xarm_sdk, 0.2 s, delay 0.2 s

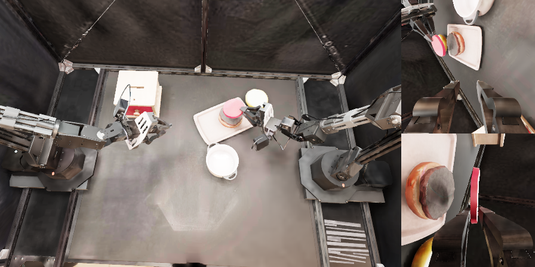R 202 -157 101, 49 81 -33, 16 29 94, 9. L 96 110 157, 47 -64 -61, -29 54 -79, 25. Camera -199 -5 871, 37 0 -93, 4 -100 2
right.set_servo_cartesian([202.4, -156.7, 100.8, 109.1, 0.5, 149.3])
right.set_gripper_position(128)
left.set_servo_cartesian([96.3, 110.4, 156.8, -127.5, 3.7, -146.9])
left.set_gripper_position(358)

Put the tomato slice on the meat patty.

right.set_servo_cartesian([203.0, -155.5, 71.5, 109.2, 0.6, 149.0])
right.set_gripper_position(23)
left.set_servo_cartesian([96.3, 110.4, 156.7, -127.5, 3.8, -146.9])
left.set_gripper_position(349)
